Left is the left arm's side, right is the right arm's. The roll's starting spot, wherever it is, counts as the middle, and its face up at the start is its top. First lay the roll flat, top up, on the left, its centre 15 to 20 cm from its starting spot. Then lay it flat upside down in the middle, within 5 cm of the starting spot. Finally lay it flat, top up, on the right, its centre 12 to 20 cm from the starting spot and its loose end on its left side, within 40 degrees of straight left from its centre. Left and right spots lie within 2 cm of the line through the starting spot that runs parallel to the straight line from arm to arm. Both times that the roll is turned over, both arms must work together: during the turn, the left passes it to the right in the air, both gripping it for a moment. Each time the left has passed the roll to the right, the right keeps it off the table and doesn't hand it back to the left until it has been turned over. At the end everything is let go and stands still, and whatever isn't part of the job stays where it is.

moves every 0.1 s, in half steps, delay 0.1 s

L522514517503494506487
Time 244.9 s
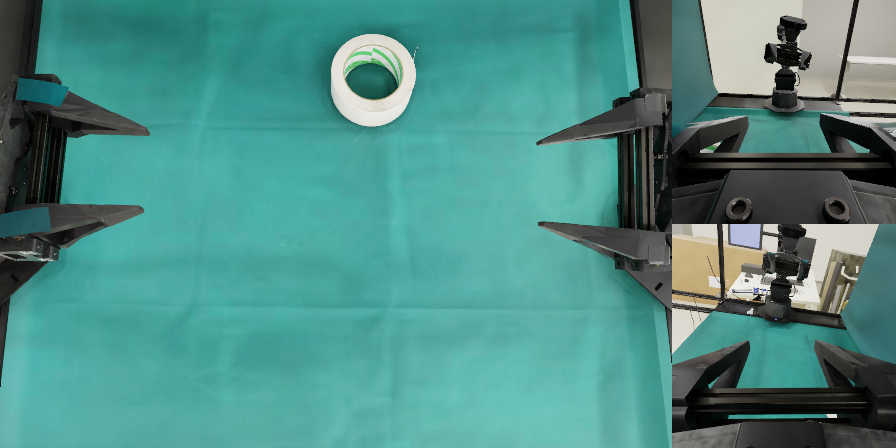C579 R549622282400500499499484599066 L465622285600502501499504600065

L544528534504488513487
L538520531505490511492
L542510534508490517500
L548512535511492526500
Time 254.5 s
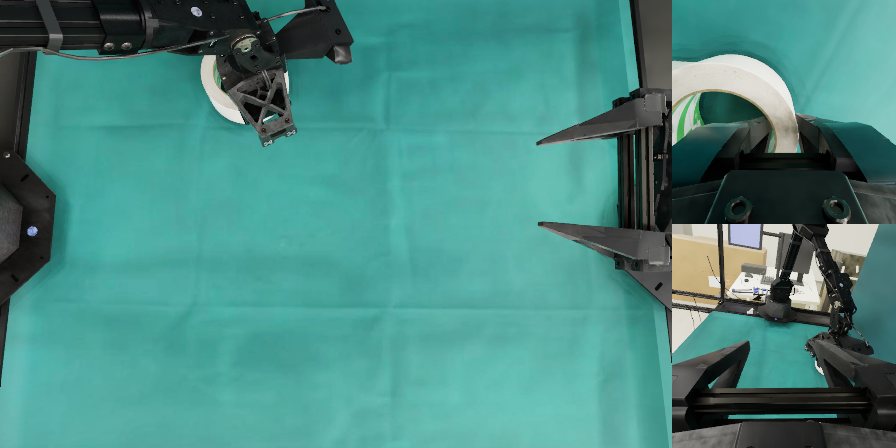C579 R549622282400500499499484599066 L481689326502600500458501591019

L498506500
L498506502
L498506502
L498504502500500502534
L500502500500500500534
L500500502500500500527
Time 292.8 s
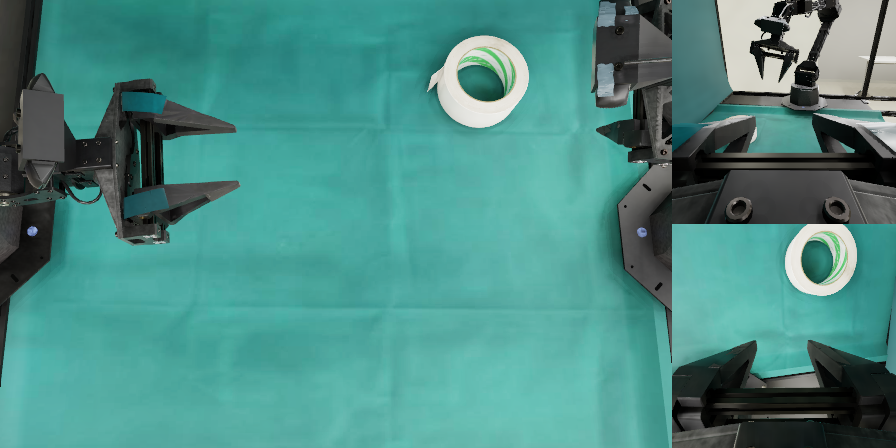C579 R578653313475595516504484599051 L482637293600499510490501600051

hold
hold
hold
hold
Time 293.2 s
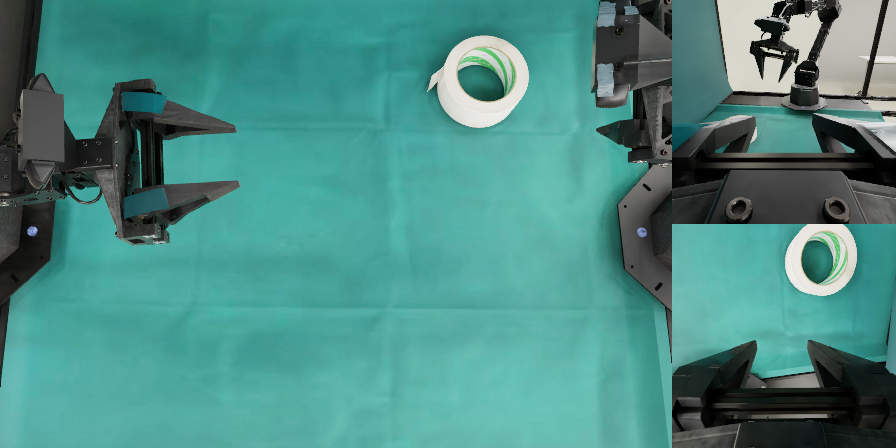C579 R578653314475595516504484599051 L482637293600499510490501600051

done
